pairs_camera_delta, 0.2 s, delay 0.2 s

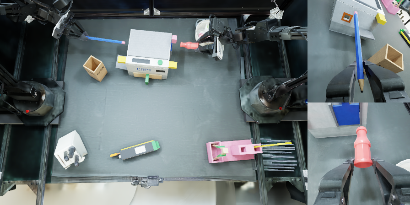R 183 -237 915, -81 4 58, 15 -95 27, 27. L -277 -267 887, 85 41 32, -11 74 -67, 10. Camera 906, 0 -25 -97

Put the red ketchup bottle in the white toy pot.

R: position x=+42 y=-45 z=-7 rotation rx=-0.7 ry=+7.2 rz=+0.5 grip=-15 | L: position x=-9 y=+9 z=-59 rotation rx=+2.7 ry=-0.4 rz=+1.6 grip=-10
